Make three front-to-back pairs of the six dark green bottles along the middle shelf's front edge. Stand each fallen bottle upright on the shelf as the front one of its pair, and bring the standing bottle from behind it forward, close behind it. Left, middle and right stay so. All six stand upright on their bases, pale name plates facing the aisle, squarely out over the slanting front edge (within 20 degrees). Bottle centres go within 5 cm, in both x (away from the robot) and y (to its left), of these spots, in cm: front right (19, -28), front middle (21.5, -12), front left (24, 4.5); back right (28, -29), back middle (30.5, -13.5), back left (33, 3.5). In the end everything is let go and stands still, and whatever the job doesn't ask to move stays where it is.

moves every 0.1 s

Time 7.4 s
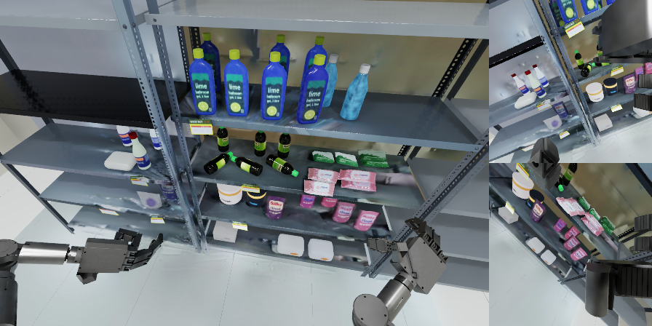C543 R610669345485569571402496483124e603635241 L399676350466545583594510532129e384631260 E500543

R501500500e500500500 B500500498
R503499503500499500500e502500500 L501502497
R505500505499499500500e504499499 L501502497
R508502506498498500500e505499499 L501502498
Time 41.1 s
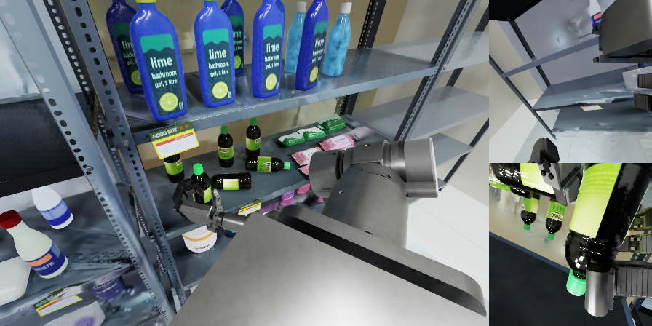C538 R463642395514492599593536489059e575629329 L355677207412545514521511597129e425631149 E441538

hold
hold
hold
R500501500500500500540
R500501500500500500540
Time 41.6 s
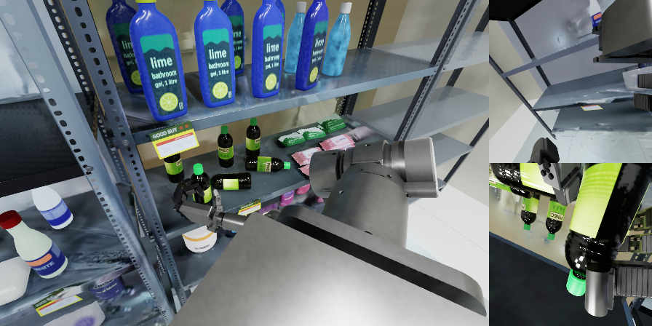C538 R463642395514492599593536489071e575629330 L355677207412545514521511597129e425631149 E441538

R500500500500500500540
R500501500500500500519
R500501500500500500514
R500500500500500500505
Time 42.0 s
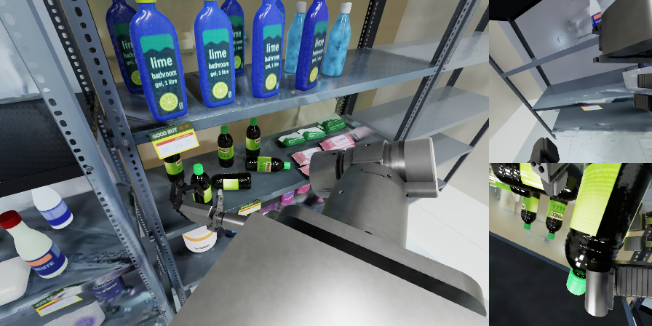C538 R463642395514491599593536490099e576629330 L355677207412545514521511597129e425631149 E441538

hold
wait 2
R499495495494497500500
R499489490488495500500
R499484487481492501494
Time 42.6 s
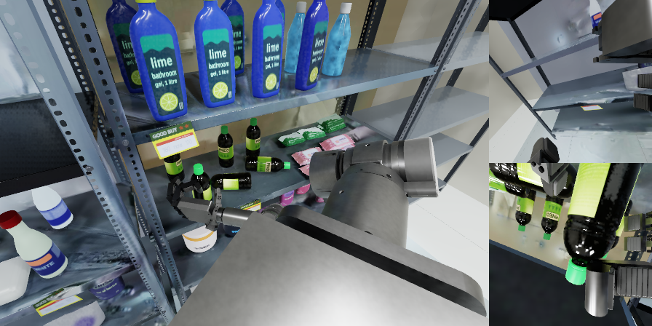C538 R462638392508504600593536491099e577629330 L355677207412545514521511597129e425631149 E441538

R500479487475490502494
R501480488475489501492
R501481490475488501500
R502483493475488501496
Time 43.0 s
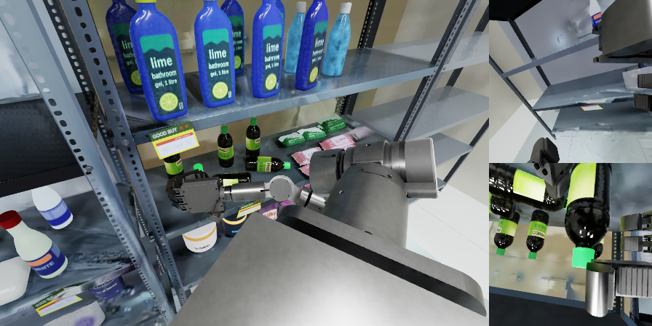C538 R463632388494539592594533492088e580626338 L355677207412545514521511597129e425631149 E441538

R503486495476488501495
R503489497476488500495
R504492499475488500495e501482532
R503491500475488500495
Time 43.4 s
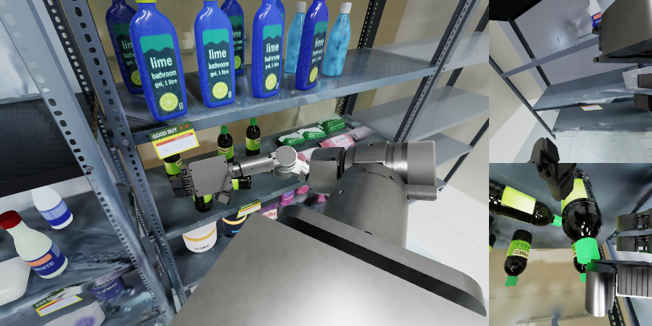C538 R465626387478573565595531497076e581617355 L355677207412545514521511597129e425631149 E441538

R502490501474488499500
R500488503475489498500
R498487504475489498500
R496486506475489497500
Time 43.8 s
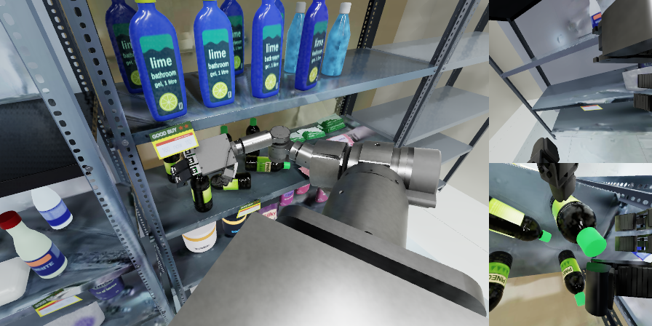C538 R464622388473592527596527501072e573610369 L355677207412545514521511597129e425631149 E441538

R494485507475490496500
R493485508475490495500
R492484508475490495500
R492483508476491496500
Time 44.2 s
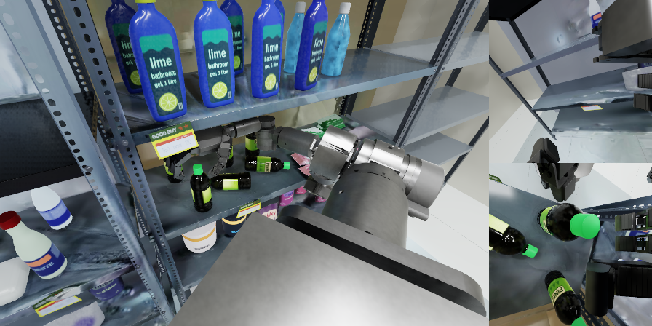C538 R461616392480597486598521506072e559599382 L355677207412545514521511597129e425631149 E441538

R493484508477491496500
R494488506484493497500
R496491504490496498500
R498495501495498499500
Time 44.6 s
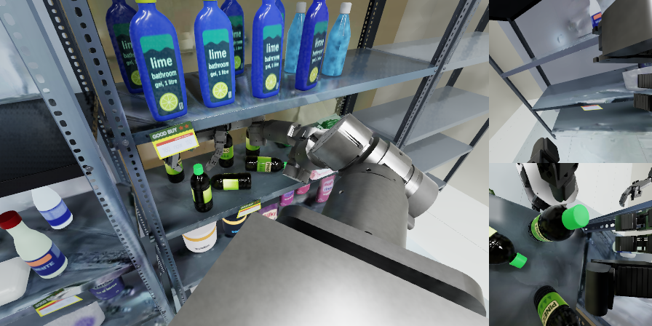C538 R459612394487592464598518510072e545591388 L355677207412545514520511597129e425631149 E441538

R499498500
hold
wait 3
R502510500
R504520500
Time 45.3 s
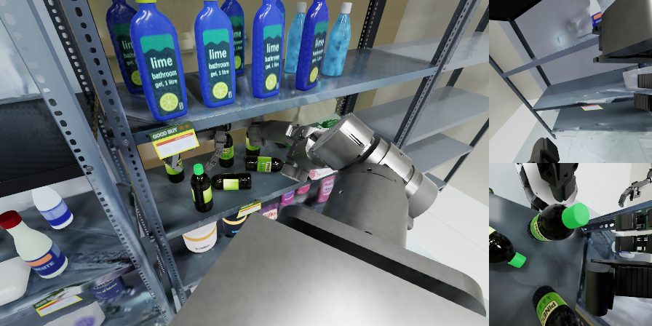C538 R460614394487592463598518510072e544590388 L355677207412545514521511597129e425631149 E441538

R502517500
R500512501
R500506501500500500460
R500501500500500501460
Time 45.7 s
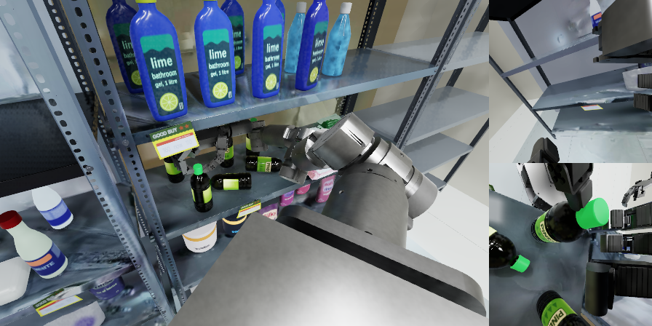C538 R460619394488592463598517510025e542591388 L355677207412545514521511597129e425631149 E441538

R500500500500500500487
R500500500500500500482
hold
hold
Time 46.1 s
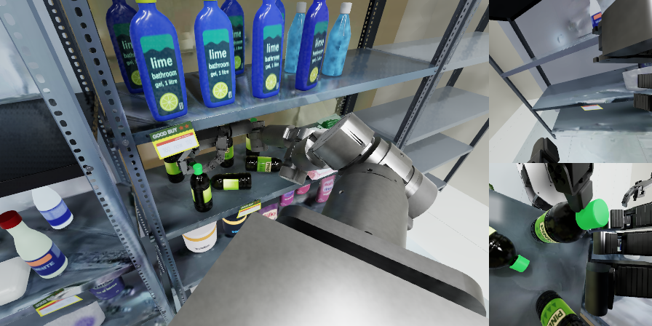C538 R460619394487592463598518511016e543592387 L355677207412545514521511597129e425631149 E441538

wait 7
R500494500500501500500
R500489500500502500500
R500493500500510500500
R500497501500518500500
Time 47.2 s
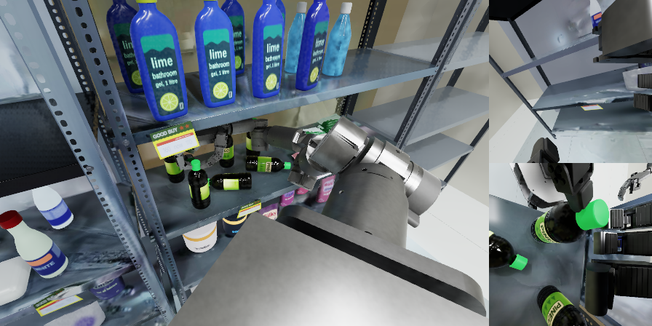C538 R459615394482592465598519500016e552597384 L355677207412545514521511597129e425631149 E441538

R502503502500523499500
R502503501500527499500
R502503501500529499500
R501503500500529500500
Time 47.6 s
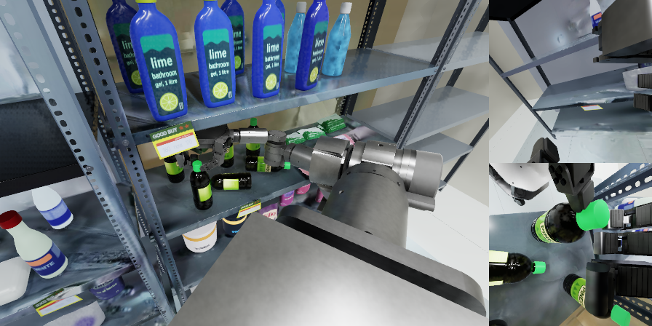C538 R460616394473592473592517466016e571610370 L355677207412545514521511597129e425631149 E441538

R501503501500529500500
R501502502500530500500
R501501502500528500500
R501501501500525500500
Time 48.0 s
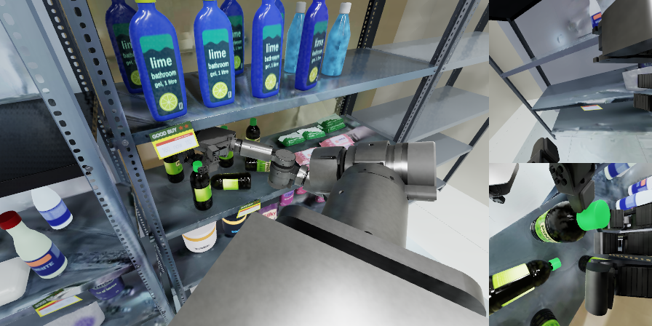C538 R460617395463592490566518427016e580620352 L355677207412545514521511597129e425631149 E441538

R501500501500523500500
R501501501500522500500
R501501501500522500500
R501500501499524500500
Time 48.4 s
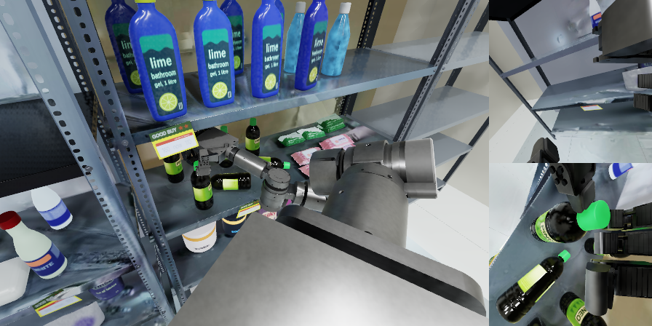C538 R461617396463593504536518409015e578623348 L355677207412545514521511597129e425631149 E441538

R501499501499527501500
R500498500499529502500
R500498500500529501500
R499498500500529501500
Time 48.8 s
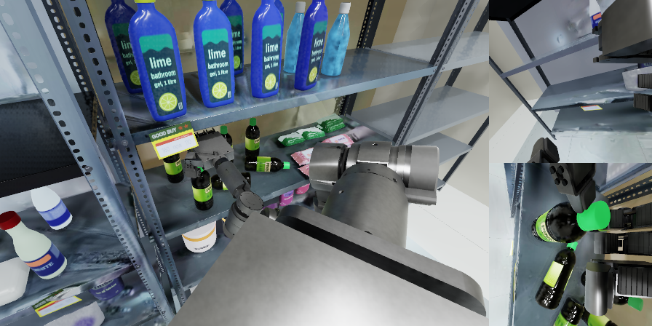C538 R461617396468593519494519402015e554633334 L355677207412545514521511597129e425631149 E441538

R499498500500530501500
R500498500500530501500
R500498499500530501500e439487483
R500498499500530501500e440480491
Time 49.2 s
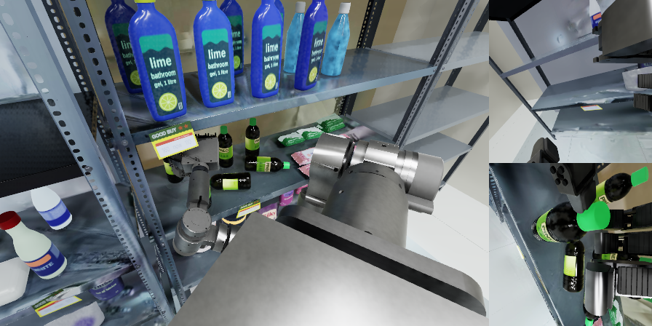C538 R461617396479593532452518414015e527630321 L355677207412545514521511597129e425631149 E441538

R500499500500528500500
R499501500500527500500
R499504499500516500500
R499506499500504500500
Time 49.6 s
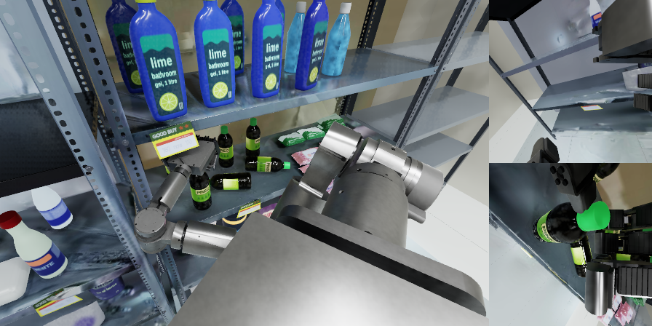C538 R461617396489592536428518433015e509621320 L355677207412545514521511597129e425631149 E441538

R500506500
R500505500
R500502500
hold
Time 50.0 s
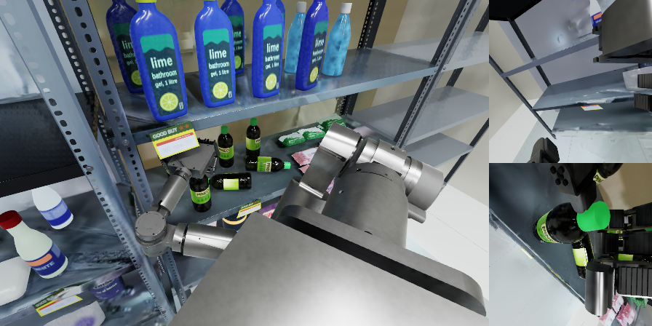C538 R461619396489592537428518433015e510622320 L355677207412545514521511597129e425631149 E441538

hold
hold
R500500501501500500540
R500500501501500500540
R500501500500500500527
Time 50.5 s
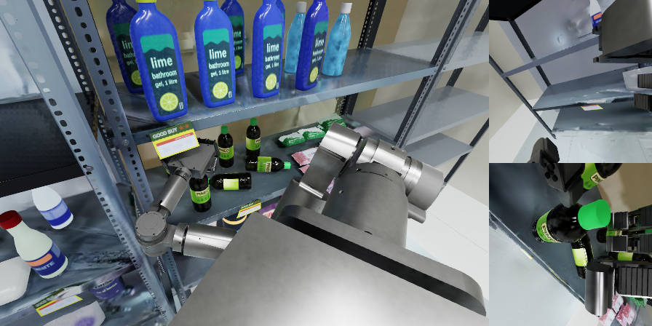C538 R461619396489592537428518433051e510622320 L355677207412545514521511597129e425631149 E441538

R500501500500500500514
R500500500500500500506
hold
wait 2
R493498512501493499500
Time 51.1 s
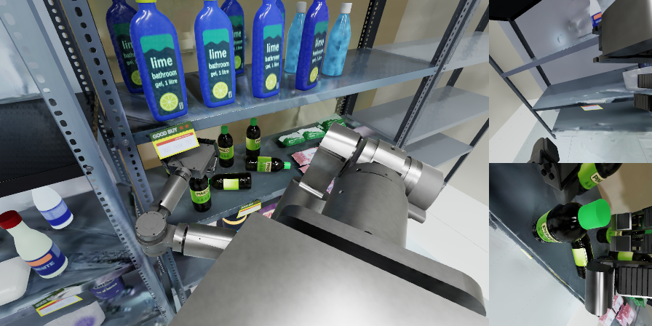C538 R460619397488592537430519431060e511622321 L355677207412545514520511597129e425631149 E441538

R487496524502485499500
R478494532503478499500
R470493536503473498500
R465490531502471499500
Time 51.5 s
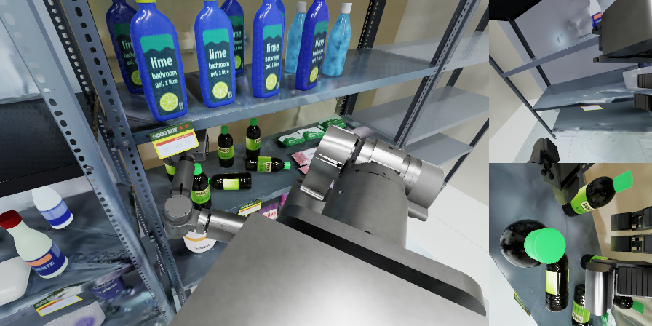C538 R449616410477591535457523412060e521627332 L355677207412545514521511597129e425631149 E441538

R464489524502471500500
R465489520501472500505
R468490518500472500500
R474492518499471500500e533485555
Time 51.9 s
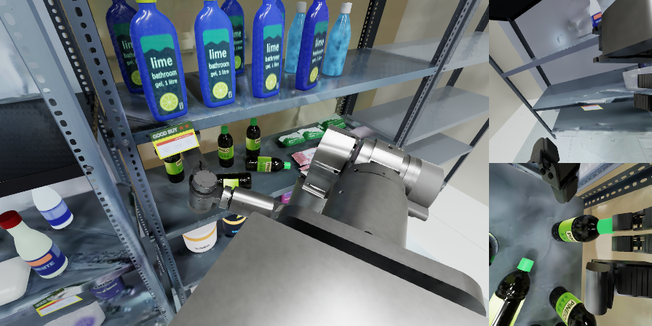C538 R434613419464591521499523403064e533625350 L355677207412545514521511597129e425631149 E441538

R479494520498471498500e535477559
R486496523498473497500
R490497523498473497500
R494498521498476496500
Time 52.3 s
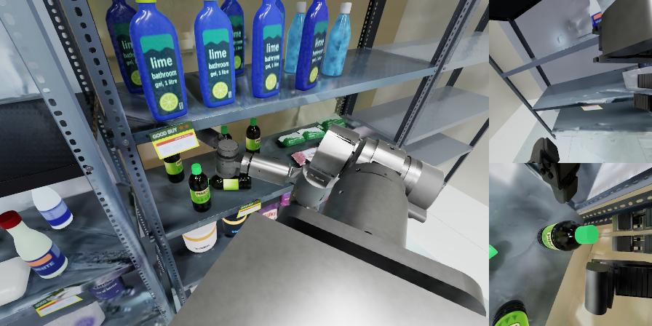C538 R428611427462592504536519409064e544615369 L355677207412545514521511597129e425631149 E441538

R496499520498478496500e495478520
R497499515498484497500
R497497509498489499500
R499499505499494499500
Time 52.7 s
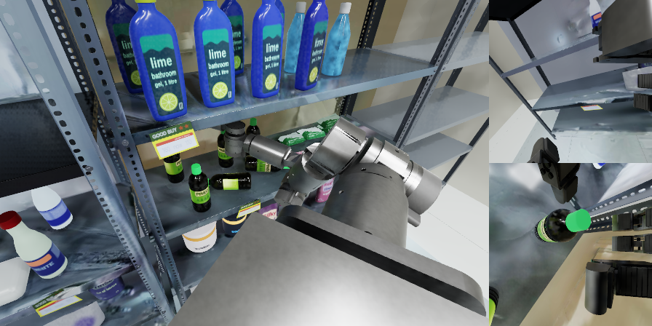C538 R427611434467594492559514420065e541607376 L355677207412545514520511597129e425631149 E441538

hold
Re497502497
Re497503497
hold
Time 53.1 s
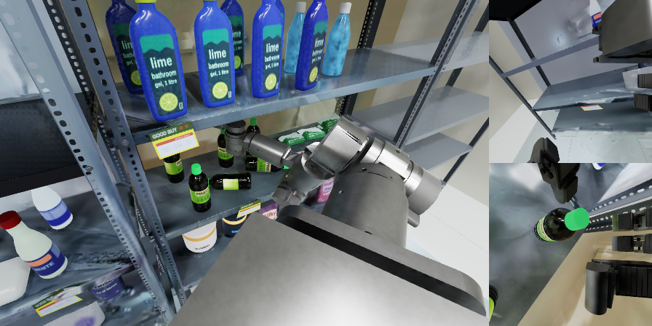C538 R427611434467594492560514421065e540607376 L355677207412545514521511597129e425631149 E441538

hold
hold
hold
hold
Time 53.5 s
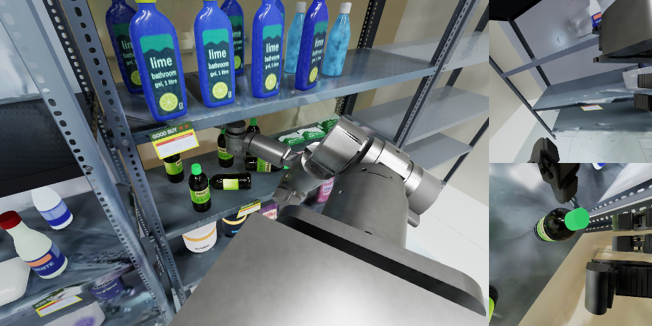C538 R427611434467594491560513421065e540607376 L355677207412545514521511597129e425631149 E441538

hold
hold
hold
R498512500
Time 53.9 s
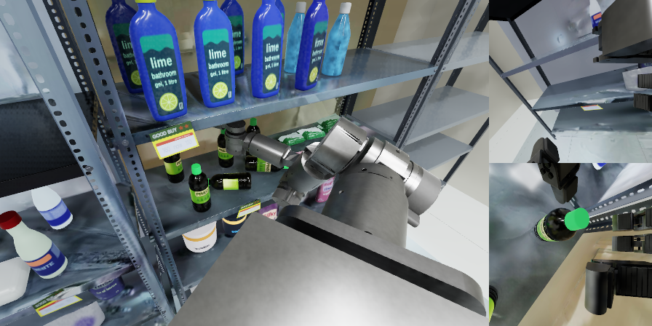C538 R427611434467594491560513421065e540607376 L355677207412545514521511597129e425631149 E441538

R496524501
R496520499
R497513498
R499507499500500501460
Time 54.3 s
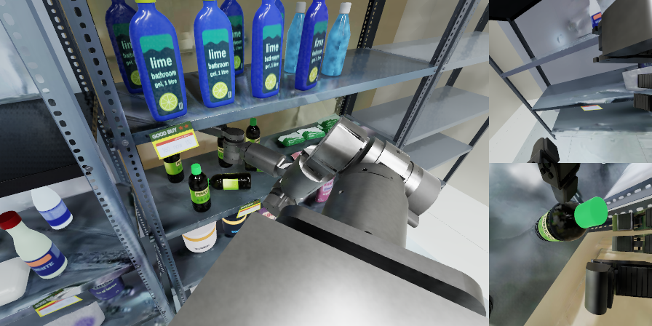C538 R426619435468594492560513421065e535611371 L355677207412545514520511597129e425631149 E441538

R500502499500500501460
R500501500499500500496
R500500500500500500488
hold
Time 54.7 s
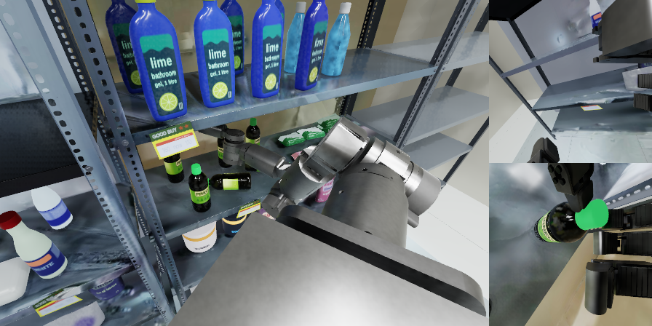C538 R425619434467594491559514421016e534612370 L355677207412545514520511597129e425631149 E441538

hold
hold
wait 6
R500495500500501500500
R501489499
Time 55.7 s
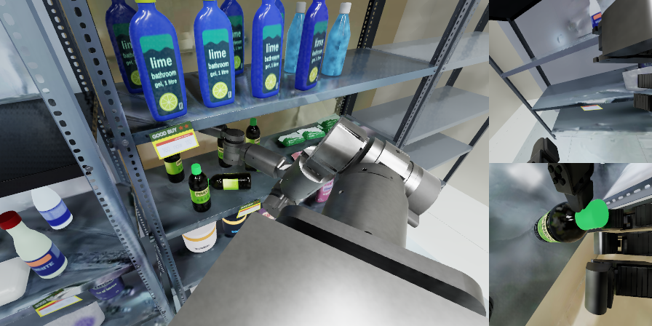C538 R426618434467594492559513420016e536612371 L355677207412545514520511597129e425631149 E441538

R507492496500508500500
R511496492500516500500
R513501491500517499500
R513502491501516499500
